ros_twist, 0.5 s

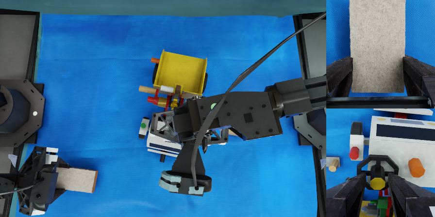R -72 -36 138, 1 0 -100, 11 99 0, 25. L -184 270 36, -4 -49 -87, -99 10 -1, 48. Camera -136 20 657, 23 -1 -97, 1 -100 1

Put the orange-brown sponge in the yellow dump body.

right_twist: {linear: {x: -0.001, y: 0.000, z: 0.002}, angular: {x: 0.00, y: 0.00, z: 0.00}}
right_gripper: {position: 0.026}
left_twist: {linear: {x: 0.068, y: -0.024, z: 0.077}, angular: {x: -0.10, y: 0.17, z: 0.17}}
left_gripper: {position: 0.006}
